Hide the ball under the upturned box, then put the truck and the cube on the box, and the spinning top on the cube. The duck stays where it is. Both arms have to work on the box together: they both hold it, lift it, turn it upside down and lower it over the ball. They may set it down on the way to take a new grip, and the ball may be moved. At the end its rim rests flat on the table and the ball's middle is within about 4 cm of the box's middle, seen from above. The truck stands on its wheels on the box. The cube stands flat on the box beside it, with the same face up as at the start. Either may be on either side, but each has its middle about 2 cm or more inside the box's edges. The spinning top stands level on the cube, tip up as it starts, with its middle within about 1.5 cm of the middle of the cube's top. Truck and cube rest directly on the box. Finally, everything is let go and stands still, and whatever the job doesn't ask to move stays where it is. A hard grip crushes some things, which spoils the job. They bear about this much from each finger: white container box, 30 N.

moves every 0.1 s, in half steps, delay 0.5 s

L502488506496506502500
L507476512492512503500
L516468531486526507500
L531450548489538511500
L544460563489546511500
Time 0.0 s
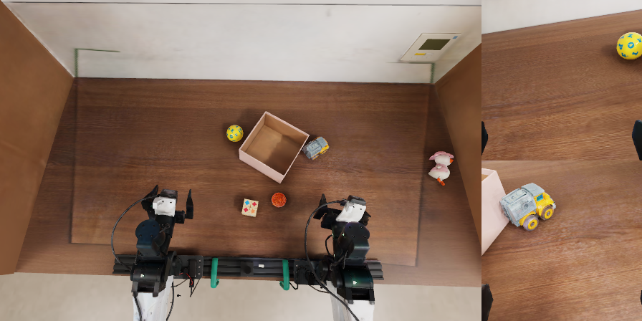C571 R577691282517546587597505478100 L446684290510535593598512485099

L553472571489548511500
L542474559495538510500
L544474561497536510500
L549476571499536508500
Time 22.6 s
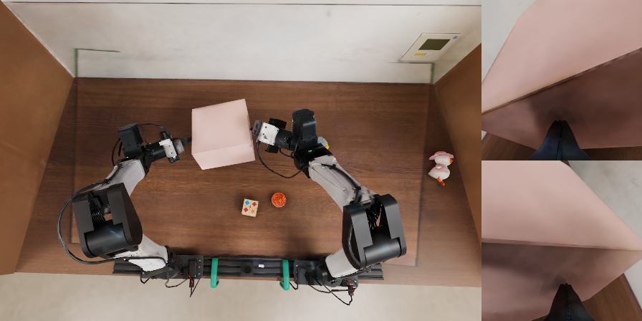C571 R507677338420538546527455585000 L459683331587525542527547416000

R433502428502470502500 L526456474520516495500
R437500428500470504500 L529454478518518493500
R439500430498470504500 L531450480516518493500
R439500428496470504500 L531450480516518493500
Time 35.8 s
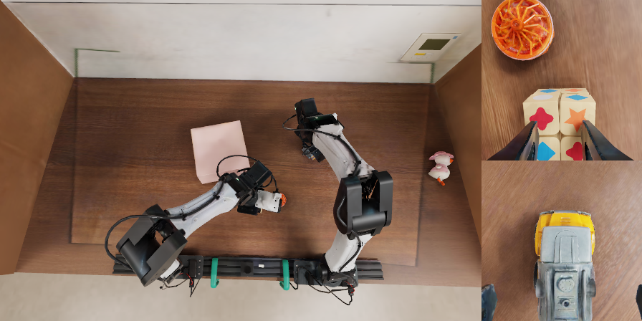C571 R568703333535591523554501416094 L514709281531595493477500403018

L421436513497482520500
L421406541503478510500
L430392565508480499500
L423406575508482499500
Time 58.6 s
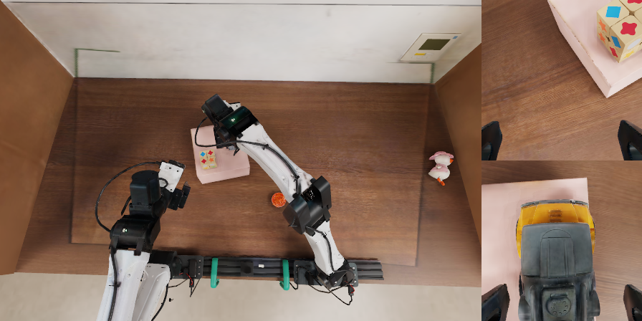C571 R496684332499594535599497511077 L447676296507575565592520467080

R526482446504486506500 L488478507506490494500
R528488446507488508500 L490478507508490493500
R540494435507486508500 L488480507506488494500
R527482454509490507500 L488482507506490494500
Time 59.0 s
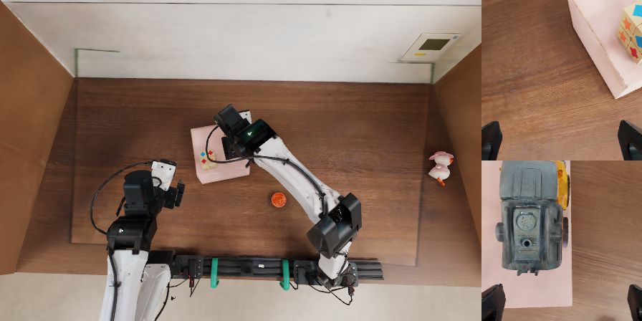C571 R504679321494593536599499517083 L443676296504575566595518475080

R529486456507490508500 L486486505506490496500
R535496454507490508500 L486486505506490496500
R546508443505488508500 L486492505504490496500
R531494460507492508500 L486492503502490496500
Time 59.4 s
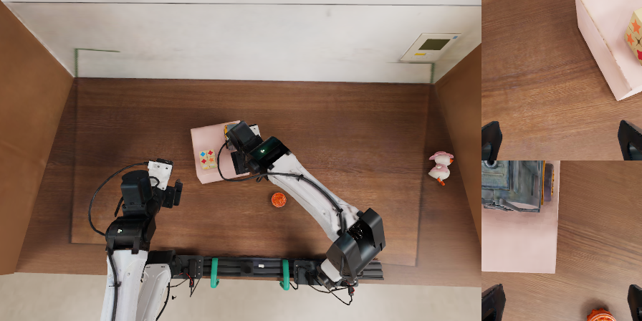C571 R510683312493593535597499523083 L441675296503575566597515479080

R530498462507490508500 L488496501502492498500
R531508460507490508500 L488496501502492498500
R543518449504488506500 L486498501502490498500
R528504464506490506500 L488500501500492498500
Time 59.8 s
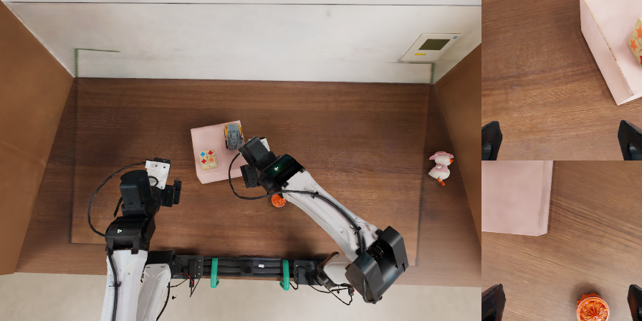C571 R517687303491593535596500527083 L441675296502574567598513482080

R524510466507490508500 L488500499500492498500
R526520466507488508500 L486500499500492498500
R535528458504488506500 L486500499500492498500
R524516468504490506500 L488502499500494500500
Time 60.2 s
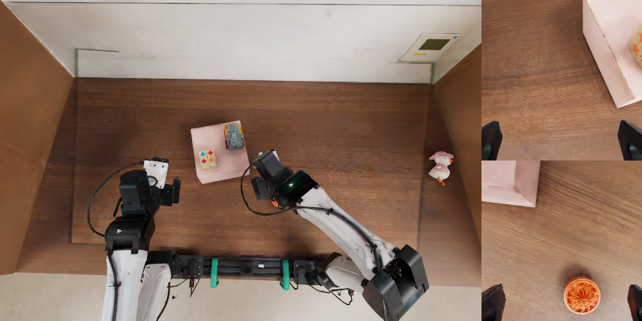C571 R524692296489593534595500531083 L440675297502573568598512484080

R513514481504490506500 L492502499
R505516492507490508500 L494502500
R505518492504490506500 L496500500
R501514492504492506500
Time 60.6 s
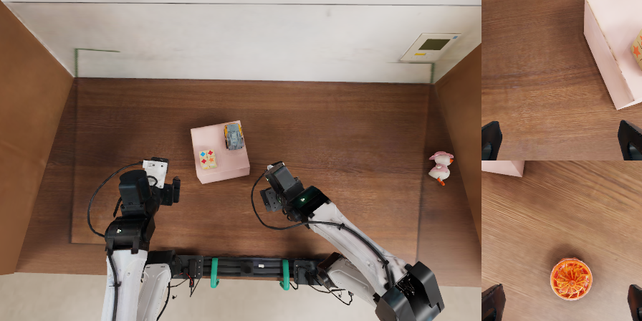C571 R530698289487593535594500535083 L440675297501573568599511487080

R498506496504492506500
R498502498506494506500
R498498498506494506500
R498498498504494506500
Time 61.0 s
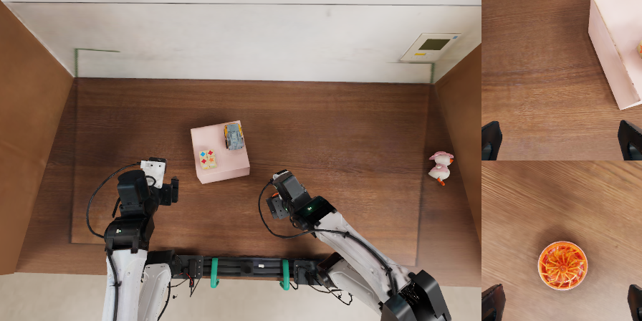C571 R534704285486593534592501538083 L439675297500573568599510488080

R496498500505496508500
R496498502507496508500
R494494500506496506500
R494488502504496506500
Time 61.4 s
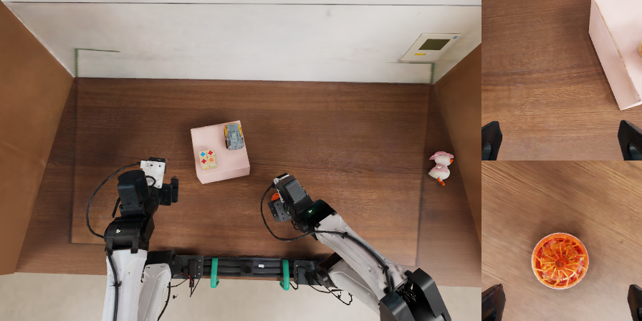C571 R536709284485593533591500541083 L439675297500573568599510489080

R490482505506498506500
R490482507507498508500
R490482507507498508500
R490482507506498506500
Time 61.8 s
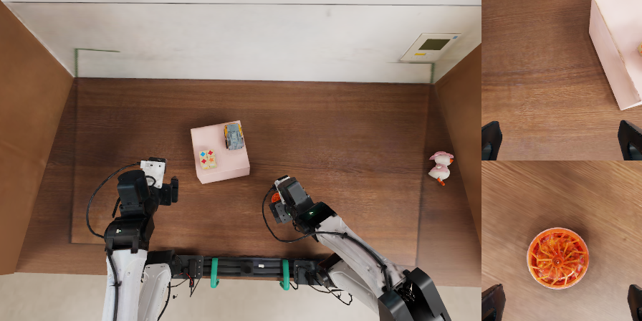C571 R537711283484593533591501542083 L439675297500573568599510489080

R492486505504498506500
R494490502
R496494502
R498496502
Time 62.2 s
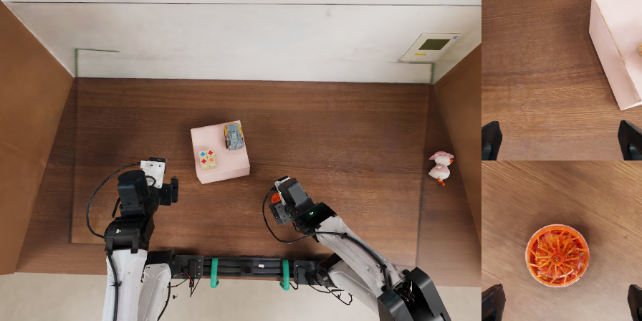C571 R537711283484593533590501543083 L439675297500573568599510489080

hold
hold
hold
R493524513
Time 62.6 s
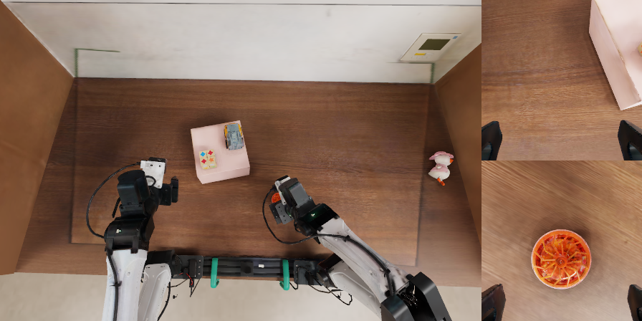C571 R536710283481592535590502543083 L439675297500573568599510489080

R488550523
R495570512494502496500
R506576496489502493500
R506554494492500495500
R505538492494500494500
R507526489494500494500
